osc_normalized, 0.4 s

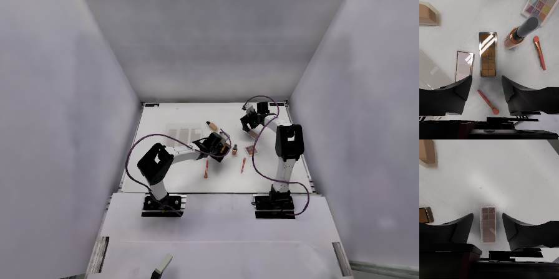R 496 -212 60, 53 43 -73, 66 -75 4, 75. L 285 -2 59, 48 -43 -76, -66 -75 1, 76. Camera -196 25 966, 54 2 -84, 0 -100 -2

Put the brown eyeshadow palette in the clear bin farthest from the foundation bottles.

[0.000, 0.012, 0.003, 0.003, -0.003, 0.009, -0.79, 0.004, -0.022, -0.200, 0.092, 0.080, 0.001, -0.82]
